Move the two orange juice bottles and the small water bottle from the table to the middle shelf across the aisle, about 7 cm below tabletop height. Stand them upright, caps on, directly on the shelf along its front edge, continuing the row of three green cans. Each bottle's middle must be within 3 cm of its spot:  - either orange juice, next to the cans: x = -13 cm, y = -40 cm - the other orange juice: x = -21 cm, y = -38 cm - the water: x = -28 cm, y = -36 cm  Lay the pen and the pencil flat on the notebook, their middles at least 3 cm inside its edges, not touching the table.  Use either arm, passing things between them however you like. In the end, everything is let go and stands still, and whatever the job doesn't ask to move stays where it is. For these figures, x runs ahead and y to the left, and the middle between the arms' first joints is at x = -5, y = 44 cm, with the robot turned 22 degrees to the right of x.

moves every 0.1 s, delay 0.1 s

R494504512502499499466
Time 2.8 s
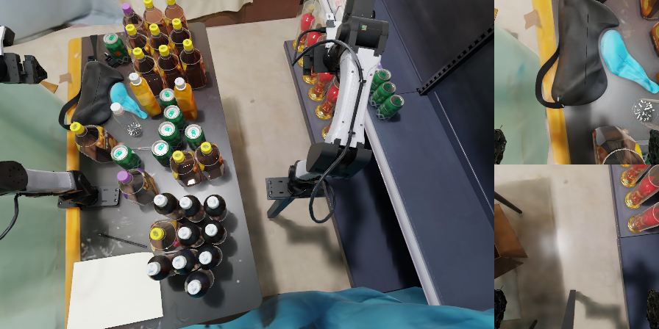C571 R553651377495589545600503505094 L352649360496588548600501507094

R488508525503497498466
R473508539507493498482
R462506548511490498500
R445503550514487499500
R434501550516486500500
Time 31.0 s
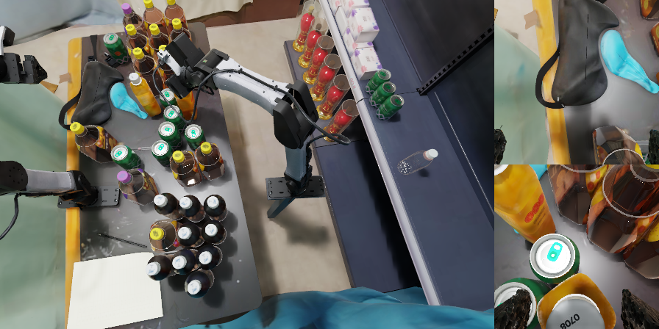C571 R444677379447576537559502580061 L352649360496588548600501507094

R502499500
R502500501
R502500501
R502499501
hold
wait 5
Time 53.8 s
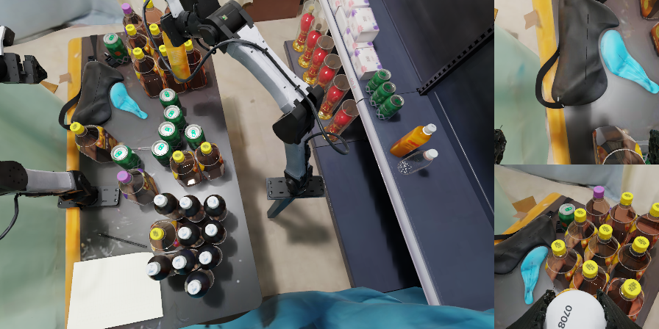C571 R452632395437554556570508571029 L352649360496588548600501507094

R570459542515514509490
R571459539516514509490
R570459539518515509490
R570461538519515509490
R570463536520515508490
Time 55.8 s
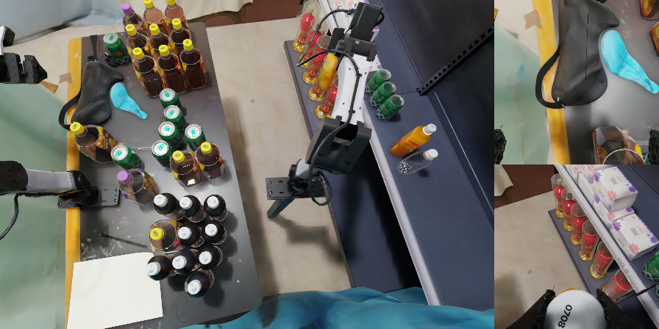C571 R583658407527561575594499467029 L352649360496588548600501507094

R586483478514523487490
R585489477512523487490
R585494476510523487490
R579494477509522487490
R576495479508521488490
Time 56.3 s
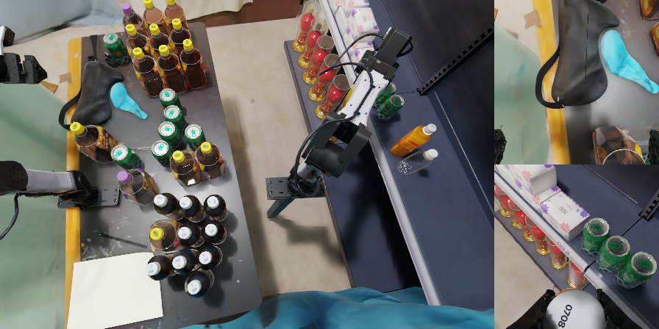C571 R612667392549562561580496440029 L352649360496588548600501507094

R571495483509520488490
R568495485510520488490
R574492482512523487490
R582488479515526485490
R594475481520529481490
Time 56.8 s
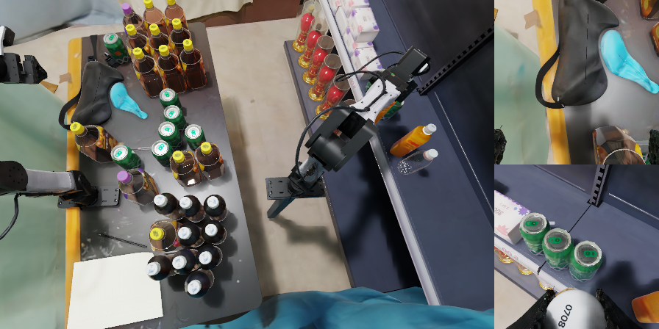C571 R632675382563562547563495422029 L352649360496588548600501507094

R601462483525531476490
R594461491525527475490
R585458498526523474490
R562472501521516477490
R543490501516510480490
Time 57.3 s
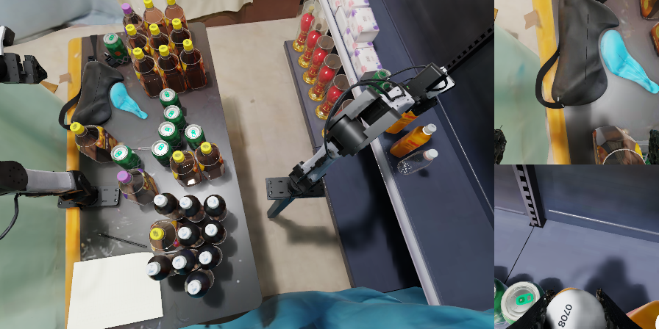C571 R658683376579552532538500407029 L352649360496588548600501507094

R529496500512507484490
R521503498509505487490
R520499497507505488490
R520491497507505487490
R518492497506505490490
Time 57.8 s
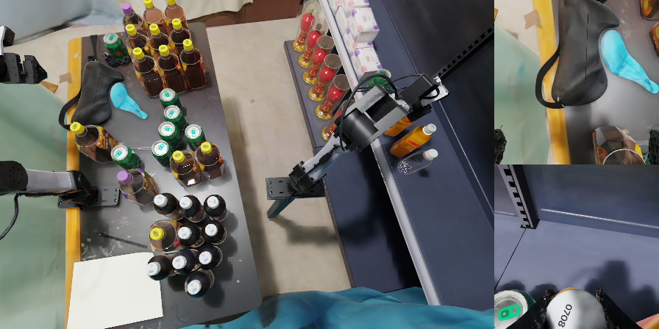C571 R659694376579552531537501407029 L352649360496588548600501507094

R515498495504504493490
R511500497502502495490
R508503500501500497490
R509500500501500497490
R509499500502501497490
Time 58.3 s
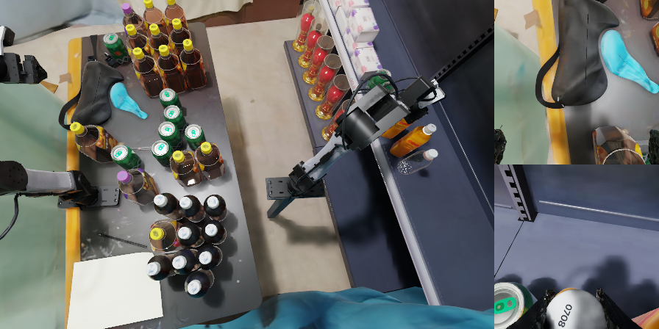C571 R658696376579554531537500407029 L352649360496588548600501507094

R509499500502501496490
R509499500502501496490
R510499499502501496490
R510499499502501496490
R510499499502501496490
R510499499502501496490
R510499499502501496490
R510499499502501496490
R509499500502501496490
R509499500502501497490
R507499500501500497490
R506499500
R506499500
R506499500
R506499500
R506499500
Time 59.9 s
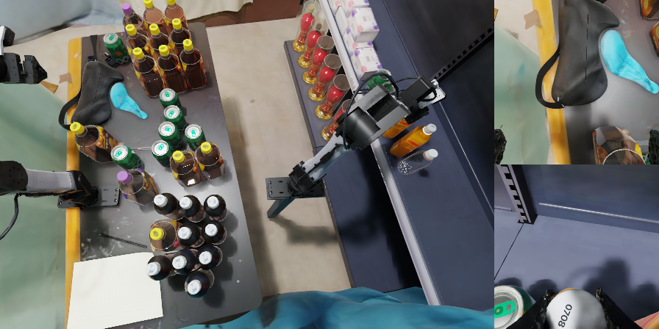C571 R659696376579552531536501407029 L352649360496588548600501507094

R505499500
R503499500
R502499500
hold
hold
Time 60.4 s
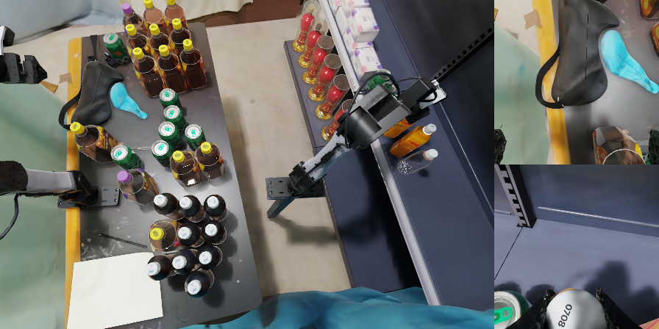C571 R660696376580551532536500407029 L352649360496588548600501507094

hold
R495495497499501501534 L512500501500503498460
R490492493498501502534 L524501503500507496460
R483487489497502503529 L544503502499514494460
R475482485496502505500 L559504500498518492479
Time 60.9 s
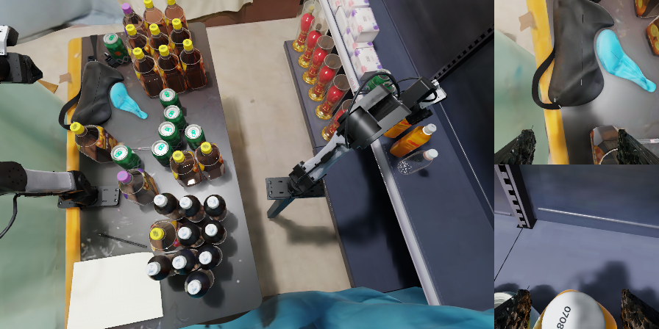C571 R660694376581550532536501407061 L358649361500588548600500500045

R469471483496503505500 L573506492496523491489
R466468482496503506500 L581508484494526491500
R469469483496503506500 L582508474494528491500
R471470488497502505500 L579506465493528491500
R475477492497502505500 L573505457493527492500
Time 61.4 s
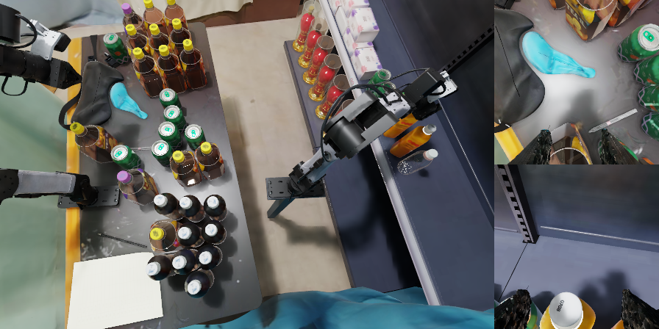C571 R655677372583546532535501406061 L390651358525588540592492461035

R477481494497502505500 L570504451493527492500
R481489495498502505500 L564505443491528493500
R483494496498502504500 L559506439490528494500
R486504496497501505500 L550507433489527495500
R487512497497500506500 L544510427488528497500
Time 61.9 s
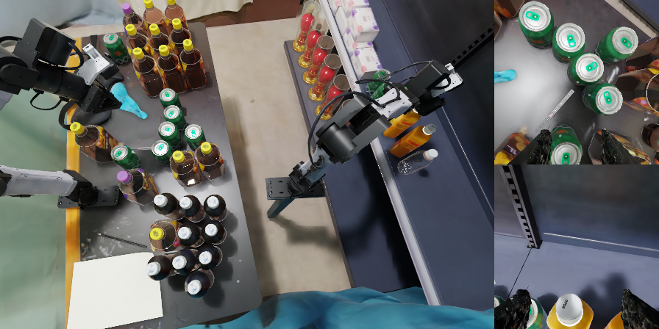C571 R653671372583545532536501407062 L418652338544588518566482427035

R487512497497500506500 L533511422487528498500
R487511497497500506500 L526511419487528500500
R487511497497500506500 L514514417487527502500
R487511497497500506500 L505516415487527503500
R487511497497500506500 L494520419488526504500
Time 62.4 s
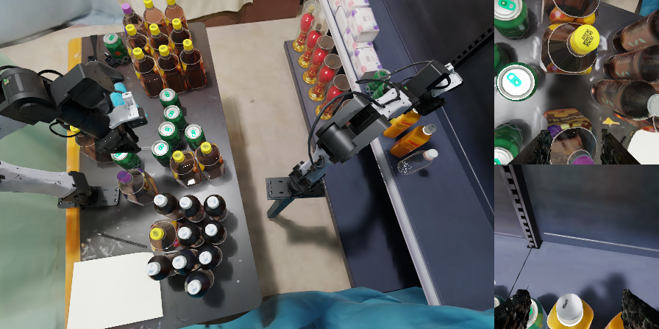C571 R653671372583545532536501407062 L431658307543589487530472409035

R487511497497500506500 L488522422489525504500
R487511497497500506500 L480528430491523504500
R488510497497500505500 L476532435493522504500
R491508497498500504500 L472541450499517505500
R493508496498501504500 L471548460504513505500
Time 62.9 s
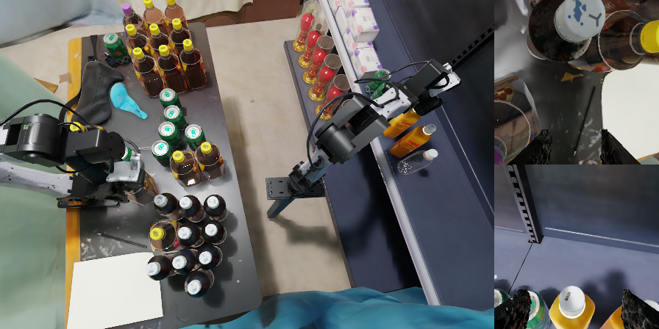C571 R651672372582547532536500407062 L422672278525591467499466406035

R494508496499501504500 L473555470509508504500
R494507497499501503500 L477558475512503503500
R495506497499501503500 L485556477517500500500
R495506497499501503500 L492554477521497498500
R495506497499501503500 L498546476521497494500
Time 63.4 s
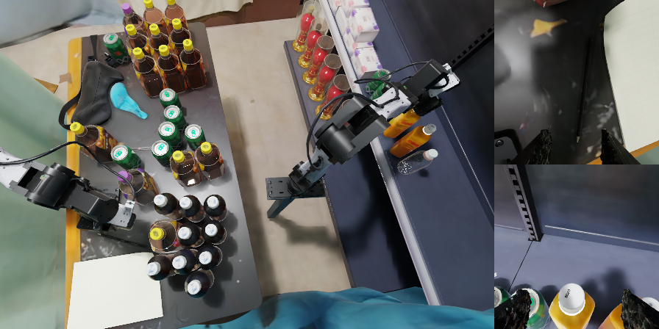C571 R651672372582548532536500407062 L407695264510597479483481403035

R495506497499501503500 L501541475520497491500
R495506497499501503500 L502535481515498492500
R495505497 L501531486510500493500
R496503498 L502527496505499496500
R498502499 L501524502502499498500
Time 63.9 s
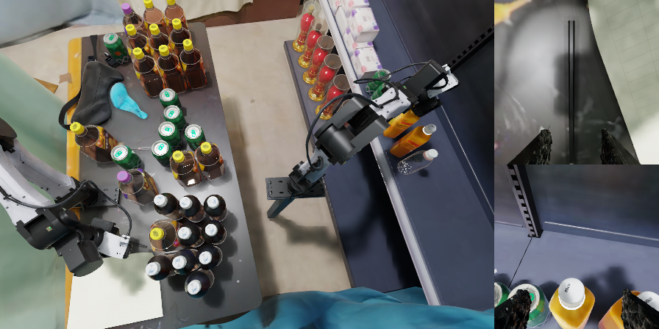C571 R650673371581550531536501407062 L404710255513599496476499403035

R499502499 L500517505502499499500
L498513507503499500500
L499507506503499500500
L499505505503499501500
L499504505503499501500
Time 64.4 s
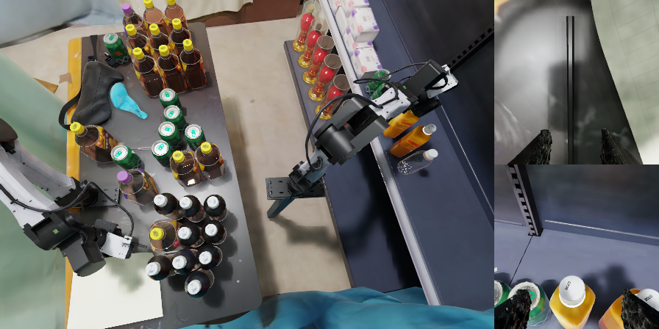C571 R650673371580550531536501407062 L404713255513599495476499403035

L499504505503499501500
L499503505
L499503505
L499503505
L498503505
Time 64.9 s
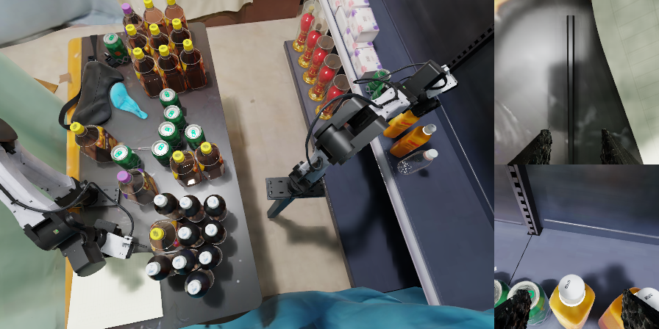C571 R650674371581551531536500407062 L404713255513599496476499403035

L498503505
L498503505
L499503505
L499503505
L499503505
L499503504
L499503504
L499502504
L499502504
L499502504
L499502504
L499502504
L499502504
L499502504
L499502504
L499501503
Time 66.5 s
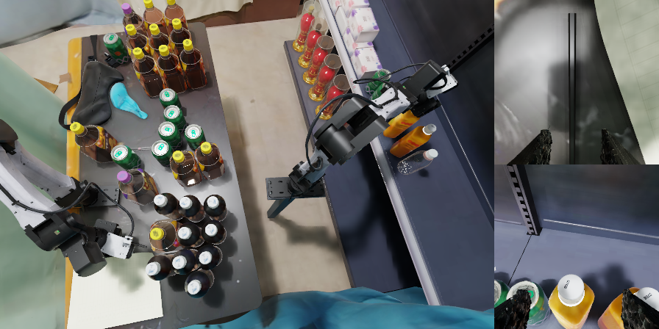C571 R650674371581551531535500406062 L403714256513599497476500403035

L500500502
hold
hold
L502507499499500499500
L504514497498500498500
L504520498
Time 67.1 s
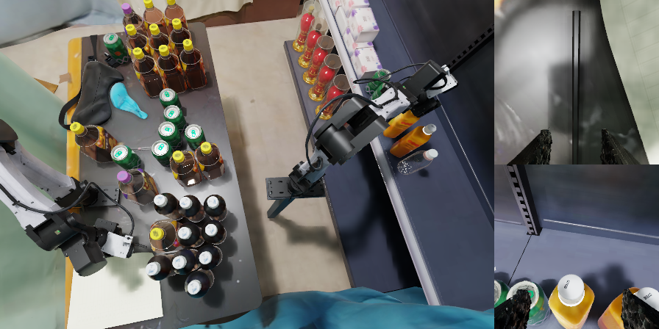C571 R650674371581551531535500406062 L403716257512599498476501403035

L506518496498500498500
L507511494497500497500
L507508495497500497500
L505507496498500498500
L504506498
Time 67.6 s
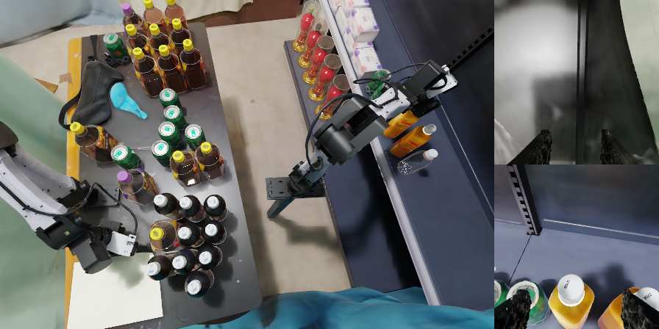C571 R650674371581551531535500406062 L403722258512599498477501403035

L504505497
L504505498
L503506498
L503507499
L502506499499501499500
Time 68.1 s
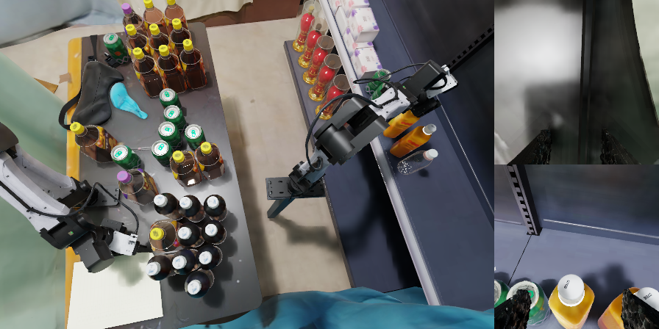C571 R650674371581551531535500406062 L403724258512599498478501403035

L501507500500501500500
L501507500
L501507500
L501507500
L501507500
L501507500
L501507500
L502507500
L501507500
L501507500
L501507500
L501507500
L501507500
L501507500
L500505500500501500466
L499503500500500500466
L498503501501500501487
L498503502
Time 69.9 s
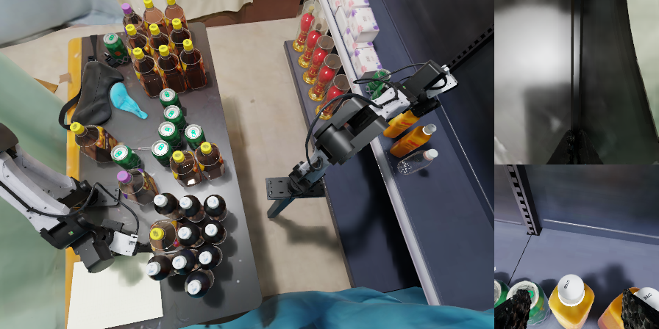C571 R650674371581551531535500406062 L403724257513599498478501403005

L498503502
L498503502
L498503502
L498503502
L498503501
L498503501
L498503501
L498503502
L498503502
L498503502
L498503502
L497493503
L496482505502500501496
L495470503501503502496
L494459501499506503496
L497459491488519503496
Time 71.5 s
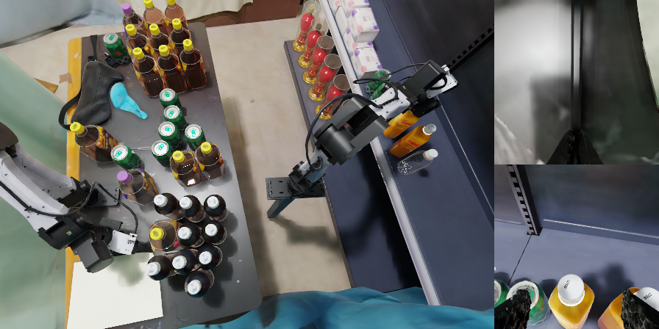C571 R650674371581551531535500406062 L403719258512599500477502403005

L496465485480531505496
L495482486474543503496
L496494484470552499496
L496500483470557495496
L499499479471559490496
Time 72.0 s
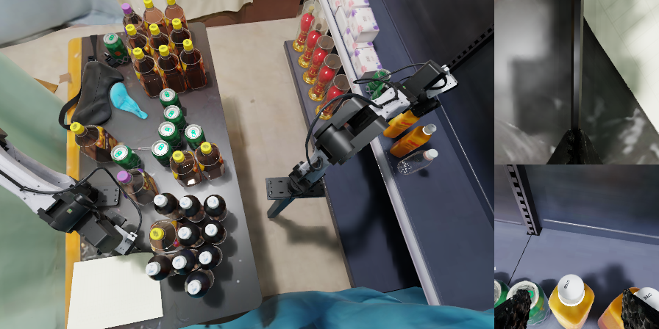C571 R650674371581551531535500406062 L403716260501597475445479419005

L510485468473560481496
L518477462476559474496
L519472455480558470496
L521468450482557468496
L521469444485558466496
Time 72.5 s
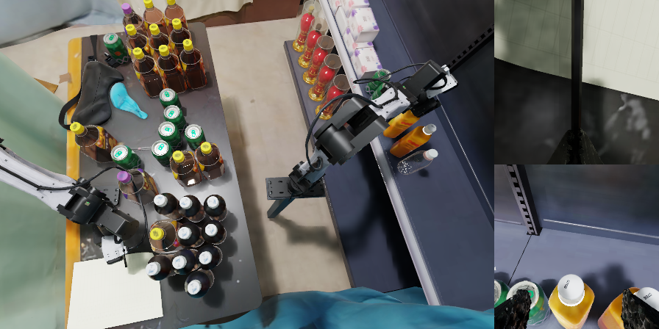C571 R650674371581551531535500406062 L406715251496591458404484475005

L519472442487557467496
L520479439492556468496
L522483437496555469496
L520495442502548479496
L517504449507541488496
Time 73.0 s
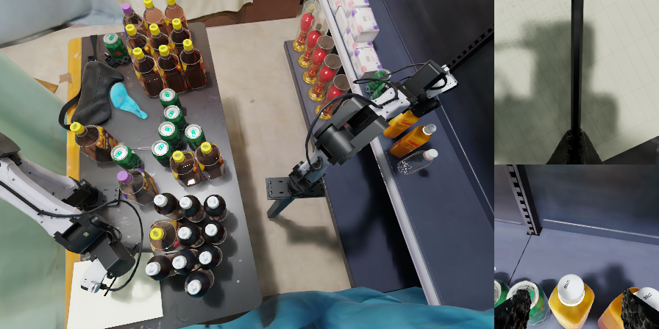C571 R650674371581551531535500406062 L411713231493591459410512542005

L519510466514522498496
L519511483520506505496
L514502497522491506496
L508495505522482505496
L500489506518481502496
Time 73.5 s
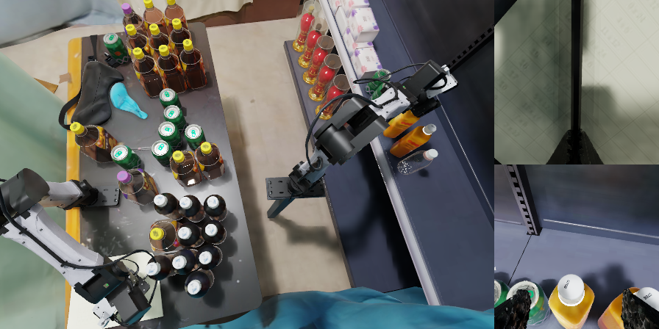C571 R650674371581551531535500406062 L422718221490598481414501551005

L497487502514483500496
L497497498508489500496
L497507494503494500496
L496512496501498501496
L495512496499501502496
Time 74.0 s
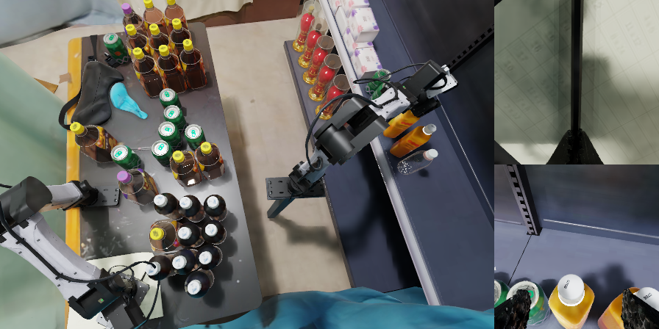C571 R650674371581551531535500406062 L422718222494599491408498539005

L494510496498501502496
L494508496498502502496
L496502494497502502496
L495499494497502503496
L495498494497502503496
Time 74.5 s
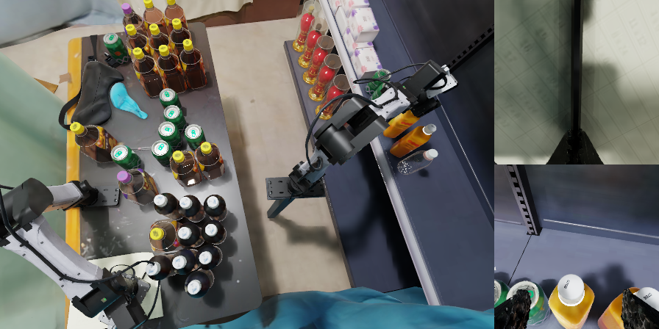C571 R650674371581551531535500406062 L421720222494599491408498539005

L495498494497502503496
L496498494497502503496
L495498494497502503496
L495498494497502503496
L496498494497502503496
L496498494497502503496
L495498494497502503496
L495498494497502503496
L496498494497502503496
L495498494497502503496
L495498494497502503496
L495498494497502503496
L494487496498502503530
L493476497498502504530
L489465496497503507520
L486457493496504510500
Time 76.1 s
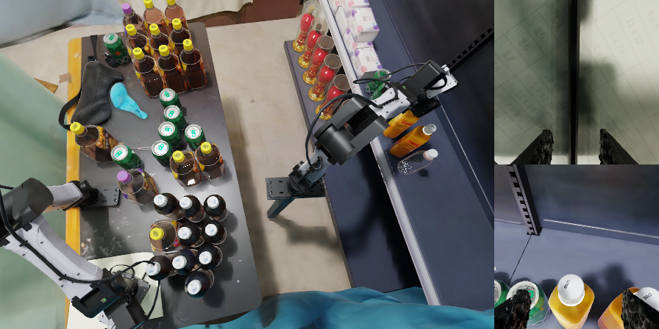C571 R650674371581551531535500406062 L421719222492599492408496539034

L484473488496505519500
L483492485498506528500
L484505482498504534500
L485509483499502537500
L491484483494497531500
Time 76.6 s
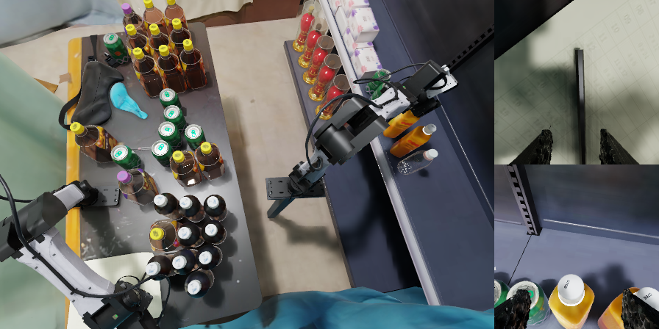C571 R650674371581551531535500406062 L421719214467594490413474542034

L499459480489494524500
L509425485484489512500
L517404490481485504500
L522400502482483498500
L527395508481481493500
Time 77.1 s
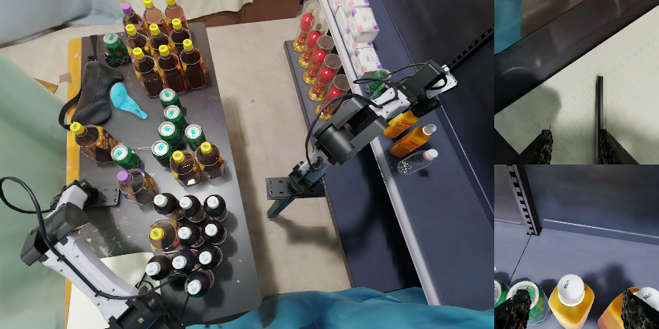C571 R650674371581551531535500406062 L431702208462588470410473535034

L532399518482480490500
L535408526483479489500
L536422537486478490500
L537431545487478491500
L535438554489478491500
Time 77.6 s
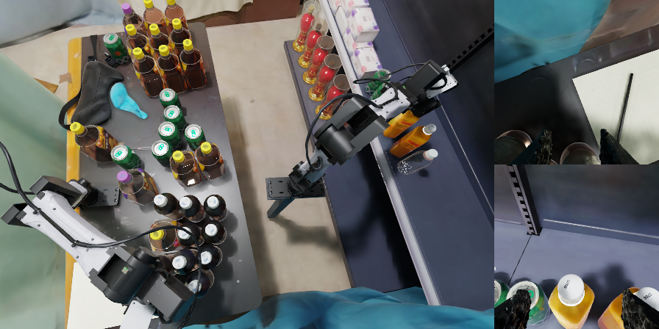C571 R650674371581551531535500406062 L451674220490585449401494510034

L533443559489478490500
L525454565491478493500
L520464568493478495500
L514471571494478496500
L511475572495478496500
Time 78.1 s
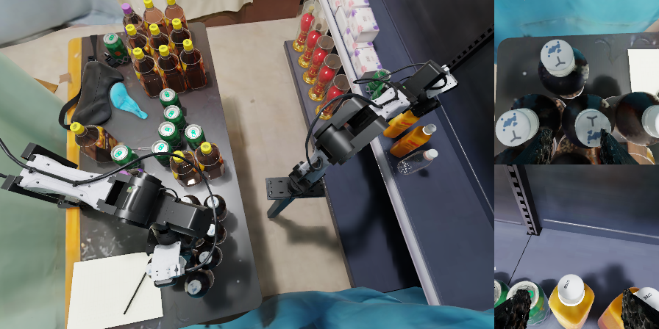C571 R650674371581551531535500406062 L466664251514583447403501476034

L504477574496478496500
L499477575497477496500
L491480576499477497500
L486484577500476498500
L477490577501476500500
